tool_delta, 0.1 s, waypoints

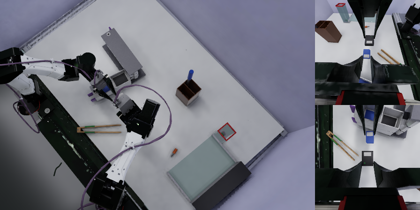R -123 1231 250, -51 70 51, 71 0 71, 36. L -186 1229 323, 71 19 -67, -69 1 -73, 23. Camera 1356, 0 97 23, 100 0 0

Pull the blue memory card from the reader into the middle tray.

R501500501501500500487 L497507493498499499489
